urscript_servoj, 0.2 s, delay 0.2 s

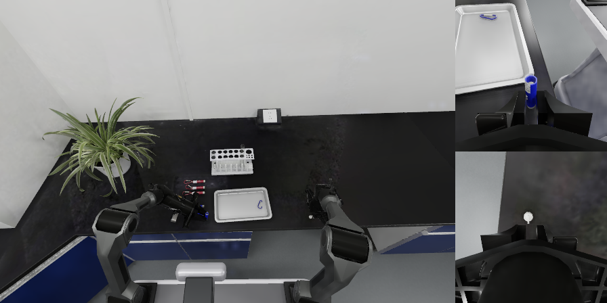R joints -16 101 -58 -9 47 66, 302 -411 48, 7 -14 -99, 97 24 4, 14. L joints -11 116 -61 -60 61 -52, 295 72 46, -16 -74 -65, -99 16 6, 12. Camera -56 -58 921, 63 2 -77, 0 -100 -3
servoj([-0.2735, 1.7649, -1.0067, -0.1565, 0.8233, 1.1481]) # right
rq_move(213) # right
servoj([-0.1877, 2.0327, -1.0665, -1.0503, 1.0720, -0.9097]) # left
rq_move(219) # left

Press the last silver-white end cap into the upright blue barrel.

servoj([-0.2698, 1.8078, -1.0064, -0.1555, 0.8211, 1.1519]) # right
rq_move(210) # right
rq_move(255) # left
